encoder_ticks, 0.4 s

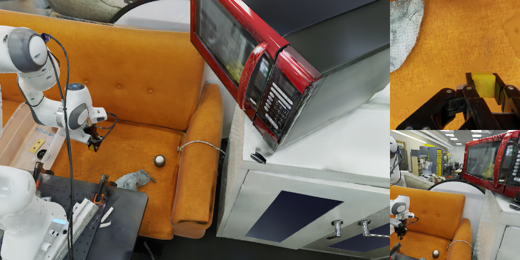R joints 8 52 1 -129 9 167 7, 386 57 216, -25 1 -97, 16 99 -3, 26. Camera -107 -520 1339, 51 10 -85, 19 -98 0
2135,2639,2056,575,2146,3948,2133,26

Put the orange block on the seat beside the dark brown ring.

2047,2723,2041,659,2092,3969,2020,0
